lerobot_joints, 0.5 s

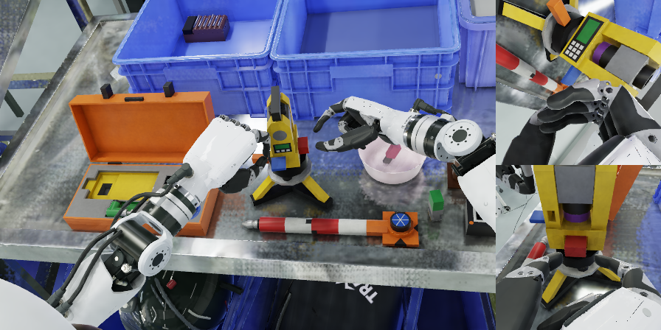R joints -69 -36 73 -56 -51 0 30, 604 -115 116, -12 92 -37, 99 13 0, 31, tips 14 99 191, 12 159 201, -3 112 149, -21 118 147, -39 122 154. L joints -44 16 -44 -107 -53 22 -30, 537 -40 147, 27 -73 -63, 60 -38 70, 0, tips 74 121 176, 66 149 181, 66 116 142, 83 113 134, 100 129 128. Camera 3 -176 721, 66 21 -72, 10 -98 -19
{"right_j1.pos": -68.9, "right_j2.pos": -36.3, "right_j3.pos": 72.9, "right_j4.pos": -56.3, "right_j5.pos": -51.1, "right_j6.pos": 0.4, "right_j7.pos": 30.1, "right_grip.pos": 31, "right_thumb_x.pos": 13.9, "right_thumb_y.pos": 99.0, "right_thumb_z.pos": 190.9, "right_index_x.pos": 12.2, "right_index_y.pos": 159.0, "right_index_z.pos": 200.7, "right_middle_x.pos": -3.2, "right_middle_y.pos": 112.5, "right_middle_z.pos": 148.6, "right_ring_x.pos": -20.8, "right_ring_y.pos": 117.6, "right_ring_z.pos": 146.8, "right_little_x.pos": -39.5, "right_little_y.pos": 122.3, "right_little_z.pos": 153.6, "left_j1.pos": -43.5, "left_j2.pos": 16.2, "left_j3.pos": -43.9, "left_j4.pos": -106.5, "left_j5.pos": -53.3, "left_j6.pos": 21.7, "left_j7.pos": -30.3, "left_grip.pos": 0, "left_thumb_x.pos": 74.0, "left_thumb_y.pos": 121.2, "left_thumb_z.pos": 176.2, "left_index_x.pos": 65.8, "left_index_y.pos": 148.9, "left_index_z.pos": 181.1, "left_middle_x.pos": 65.8, "left_middle_y.pos": 116.3, "left_middle_z.pos": 142.4, "left_ring_x.pos": 82.9, "left_ring_y.pos": 113.2, "left_ring_z.pos": 133.9, "left_little_x.pos": 99.6, "left_little_y.pos": 129.2, "left_little_z.pos": 127.5}

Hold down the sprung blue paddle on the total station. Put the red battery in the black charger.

{"right_j1.pos": -68.2, "right_j2.pos": -37.2, "right_j3.pos": 72.9, "right_j4.pos": -60.4, "right_j5.pos": -51.3, "right_j6.pos": 2.6, "right_j7.pos": 26.2, "right_grip.pos": 37, "right_thumb_x.pos": 13.8, "right_thumb_y.pos": 99.8, "right_thumb_z.pos": 190.8, "right_index_x.pos": 12.2, "right_index_y.pos": 158.2, "right_index_z.pos": 200.5, "right_middle_x.pos": -3.2, "right_middle_y.pos": 112.5, "right_middle_z.pos": 148.6, "right_ring_x.pos": -20.8, "right_ring_y.pos": 117.6, "right_ring_z.pos": 146.8, "right_little_x.pos": -39.5, "right_little_y.pos": 122.3, "right_little_z.pos": 153.6, "left_j1.pos": -43.1, "left_j2.pos": 14.3, "left_j3.pos": -44.9, "left_j4.pos": -101.6, "left_j5.pos": -52.8, "left_j6.pos": 18.4, "left_j7.pos": -25.9, "left_grip.pos": 0, "left_thumb_x.pos": 74.0, "left_thumb_y.pos": 120.6, "left_thumb_z.pos": 176.5, "left_index_x.pos": 65.9, "left_index_y.pos": 149.2, "left_index_z.pos": 181.3, "left_middle_x.pos": 65.7, "left_middle_y.pos": 116.3, "left_middle_z.pos": 142.4, "left_ring_x.pos": 82.9, "left_ring_y.pos": 113.2, "left_ring_z.pos": 133.9, "left_little_x.pos": 99.6, "left_little_y.pos": 129.2, "left_little_z.pos": 127.5}
